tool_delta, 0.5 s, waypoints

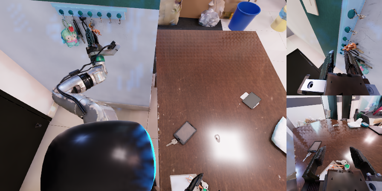R 239 600 -51, 66 14 73, 72 15 -68, 71. L -223 407 518, -24 -51 83, 7 84 54, 28. Camera 711, 0 89 46, 100 0 0

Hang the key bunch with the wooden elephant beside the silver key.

R500500500500500500500 L495494484499500500501
